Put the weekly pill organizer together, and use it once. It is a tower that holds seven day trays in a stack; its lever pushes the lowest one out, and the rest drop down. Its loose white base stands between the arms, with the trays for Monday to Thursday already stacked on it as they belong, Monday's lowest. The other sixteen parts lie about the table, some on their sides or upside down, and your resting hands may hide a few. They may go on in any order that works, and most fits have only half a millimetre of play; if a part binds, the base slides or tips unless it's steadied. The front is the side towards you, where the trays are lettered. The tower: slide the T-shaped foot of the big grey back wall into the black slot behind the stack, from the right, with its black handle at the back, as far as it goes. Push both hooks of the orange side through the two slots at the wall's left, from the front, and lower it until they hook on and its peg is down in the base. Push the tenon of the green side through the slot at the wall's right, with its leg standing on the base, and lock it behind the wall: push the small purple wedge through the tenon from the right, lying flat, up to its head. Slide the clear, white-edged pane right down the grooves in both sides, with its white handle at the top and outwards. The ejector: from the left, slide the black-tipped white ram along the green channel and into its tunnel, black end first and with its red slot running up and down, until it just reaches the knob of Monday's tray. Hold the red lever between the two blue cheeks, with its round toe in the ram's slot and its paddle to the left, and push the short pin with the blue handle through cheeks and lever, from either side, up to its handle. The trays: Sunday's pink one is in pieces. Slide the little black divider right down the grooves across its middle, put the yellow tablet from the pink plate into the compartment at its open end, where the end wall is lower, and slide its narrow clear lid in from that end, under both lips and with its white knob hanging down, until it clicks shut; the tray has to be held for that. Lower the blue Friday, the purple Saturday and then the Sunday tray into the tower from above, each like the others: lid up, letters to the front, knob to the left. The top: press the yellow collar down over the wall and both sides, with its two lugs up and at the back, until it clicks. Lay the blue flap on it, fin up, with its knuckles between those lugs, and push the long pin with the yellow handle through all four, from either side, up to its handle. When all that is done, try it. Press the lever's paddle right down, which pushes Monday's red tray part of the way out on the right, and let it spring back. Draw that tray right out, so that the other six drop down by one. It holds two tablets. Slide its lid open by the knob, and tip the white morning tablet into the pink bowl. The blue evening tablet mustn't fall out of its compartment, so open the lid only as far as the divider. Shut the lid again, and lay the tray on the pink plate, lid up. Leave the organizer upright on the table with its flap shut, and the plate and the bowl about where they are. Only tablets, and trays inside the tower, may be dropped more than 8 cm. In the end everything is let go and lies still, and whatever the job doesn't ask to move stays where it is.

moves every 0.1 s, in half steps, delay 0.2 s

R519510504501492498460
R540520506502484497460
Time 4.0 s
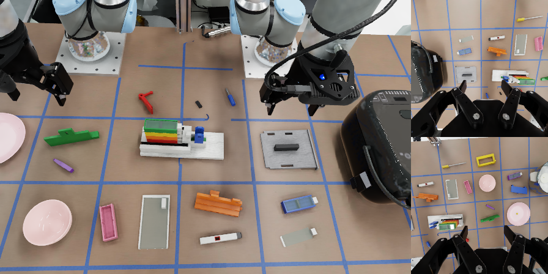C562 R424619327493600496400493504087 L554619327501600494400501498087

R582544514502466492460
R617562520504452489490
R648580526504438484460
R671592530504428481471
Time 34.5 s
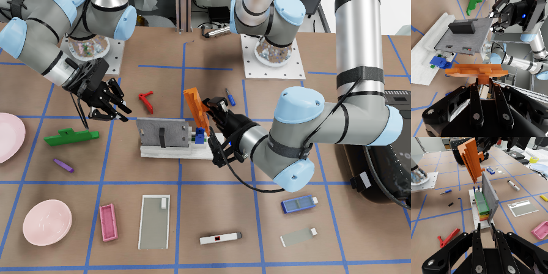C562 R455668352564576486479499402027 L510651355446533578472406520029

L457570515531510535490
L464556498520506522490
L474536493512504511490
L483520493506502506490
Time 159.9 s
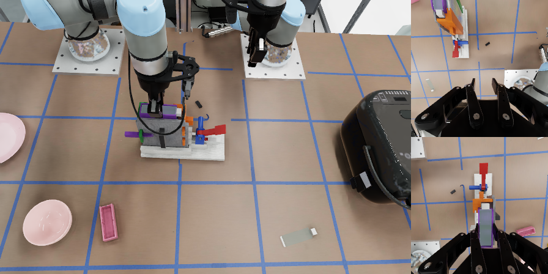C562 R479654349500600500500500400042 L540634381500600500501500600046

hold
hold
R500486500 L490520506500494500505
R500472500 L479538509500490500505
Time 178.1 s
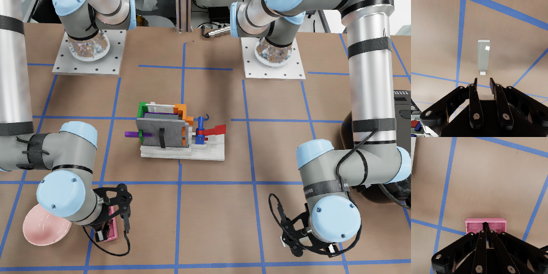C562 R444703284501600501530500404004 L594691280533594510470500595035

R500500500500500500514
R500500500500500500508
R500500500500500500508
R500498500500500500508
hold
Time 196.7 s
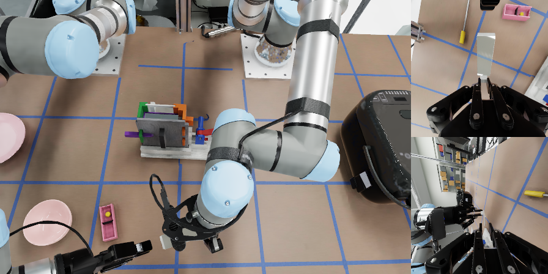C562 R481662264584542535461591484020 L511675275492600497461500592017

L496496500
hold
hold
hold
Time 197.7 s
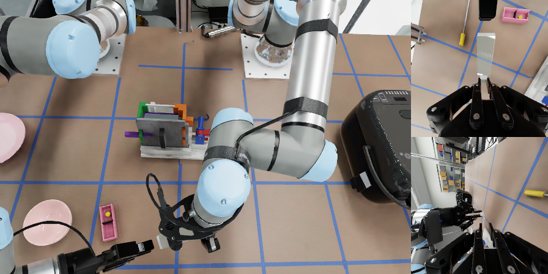C562 R483663265583542535461591484020 L509675275492600497461500592017

R542518519
R539516517
R535514515
R526508510
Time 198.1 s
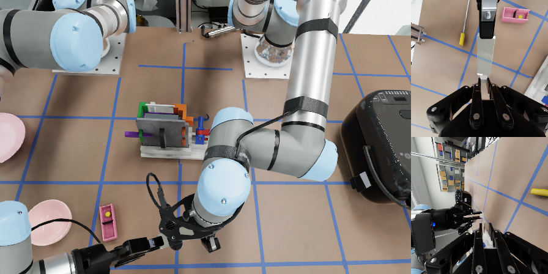C562 R488666267583542535461591484020 L510674275492600497461500592017

R518504505
R510500503500502500480
R504496500500502500480
R503496499500502500480
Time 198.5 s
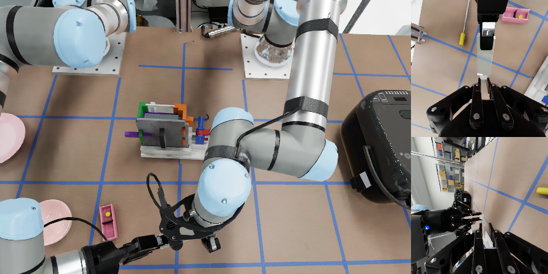C562 R491668269583542535461591484020 L510674275492600497461500592017

R501494498
R501496498500500500489
hold
hold
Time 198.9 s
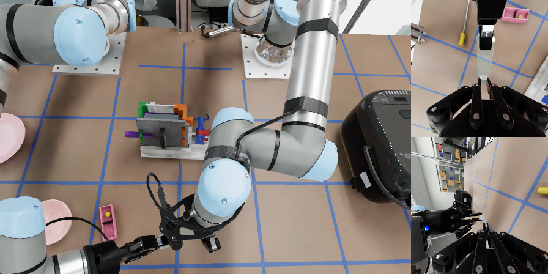C562 R491668269584542535461591484003 L510674275492600497461500592017

hold
hold
hold
hold
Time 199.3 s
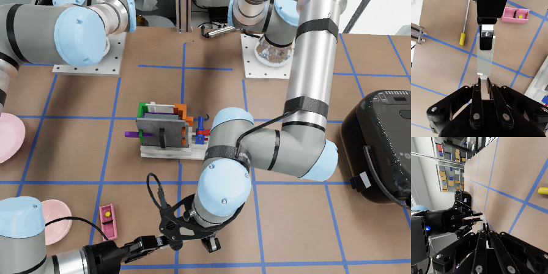C562 R492667269584542535461591484003 L510674275492600497461500592017

hold
hold
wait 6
L500500500500500500514
L500500500500500500514
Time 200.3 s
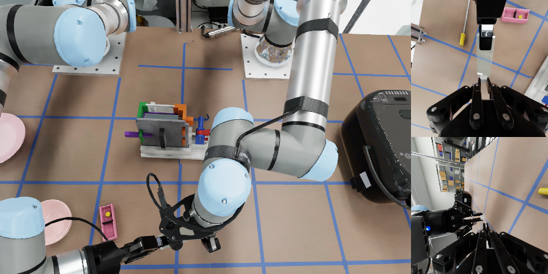C562 R492667269583542535461591484003 L510674275492600497461500592017

L500500500500500500514
L500500500500500500514
L500500500500500500513
hold
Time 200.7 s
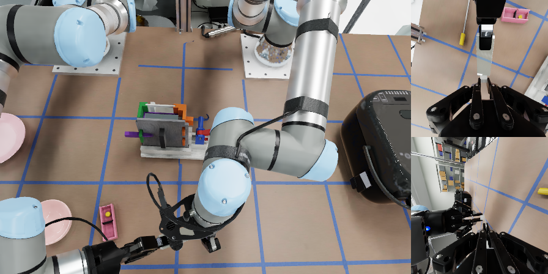C562 R492667269583543535461591484003 L510674275492600497461500592025

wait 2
L501482498
L503462499
R502498501515508506497 L506462501493500517500
R502498501530516512497 L508464502485500535500
R502498501561532525497 L510480503477500554500
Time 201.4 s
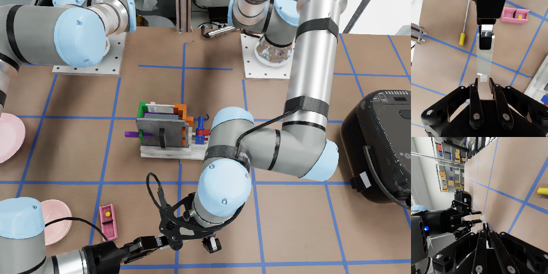C562 R491668269583542535461591484003 L510673275492600497461500592031

R500496500589546538497 L509498505473500565500
R500494500615560548497 L509508505469500572500
R500494500633570556497 L510514506467500575500
R500496500645576561497 L510514506466500577500
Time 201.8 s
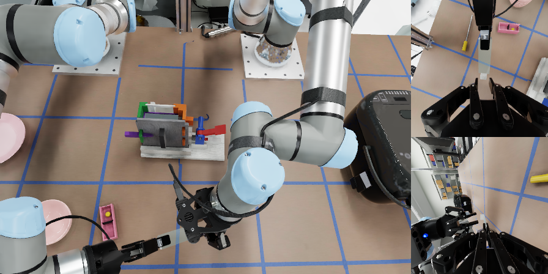C562 R491668269584542535452587509003 L511671275473596489461499592031

R501496498652578564497 L512516507466502577500
R501496498657582567497 L511514509466502577500
R501494498662584568497 L511514509466502577500
R501494498667586571497 L511516509469500572500
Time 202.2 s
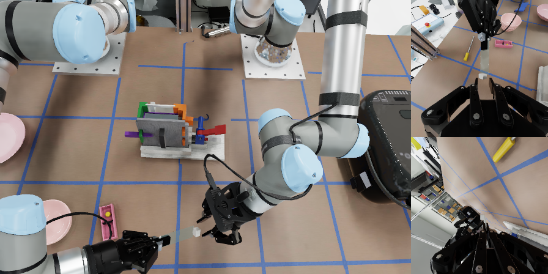C562 R491668269584542535446553565003 L512673275445580477461499592031

R500494500671588571497 L511516509472500567500
R500494500677590574497 L510512510477500554500
R500494500680592576497 L509510509483500543500
R500494500678592575497 L507508508489500528500
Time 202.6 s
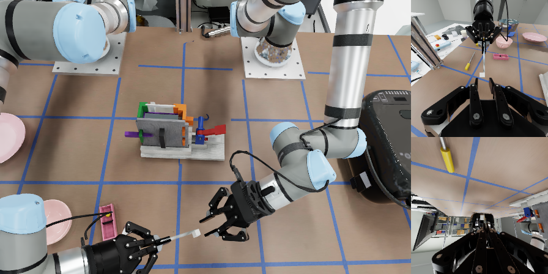C562 R491668269584543535465493593003 L513675276424556468461500592031

R500496500677592574497 L504506505493500517500
R500500500663584569497 L503504504497500510500
R501500498650578563497
R501500498625564552497
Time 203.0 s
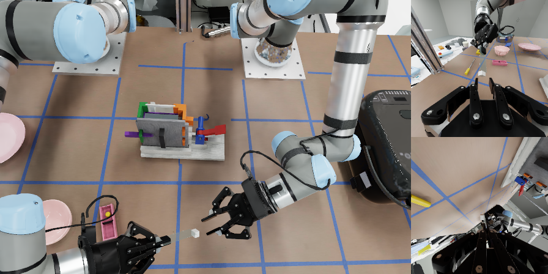C562 R491668269583543535501436577003 L514676277417543465461500592031

R501500498598550541497
R501500498565534527497
R500500500539520517497
R500498500520510509497
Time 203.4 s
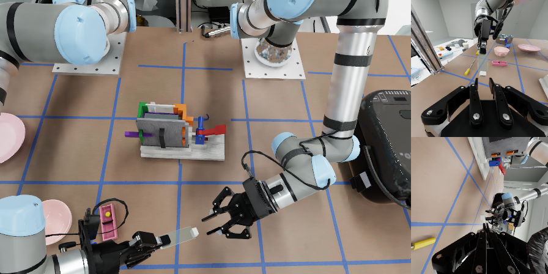C562 R491668269583543535533411530003 L514676277416542465461500592031

R500498500510504503497
hold
hold
hold
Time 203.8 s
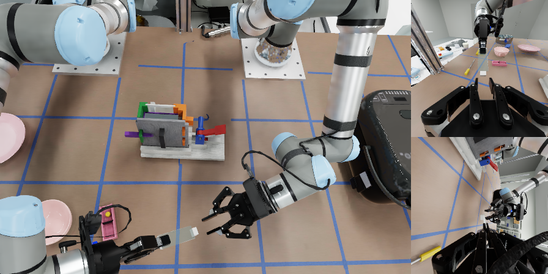C562 R491668269583543535540410517003 L514676277416542465461500592031

hold
hold
hold
L489504496
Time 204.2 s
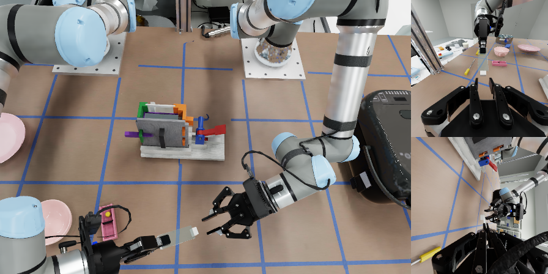C562 R491667269583543535540410516003 L514676277416542465461500592031

L476508489
L467512486
L461516483
L463516484
L467516486
L475512491
